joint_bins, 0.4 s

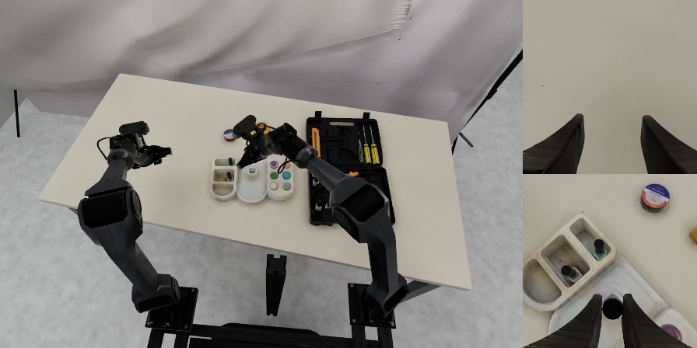R joints 42 119 -102 7 45 -12, 420 62 168, 39 39 -84, 71 -70 1, 14. L joints 19 105 -72 -1 40 1, 415 386 136, 36 9 -93, 24 -97 0, 39. Camera -132 15 962, 51 1 -86, 0 -100 -2

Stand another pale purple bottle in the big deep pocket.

144 152 94 117 137 148 0 128 128 128 128 128 128 102
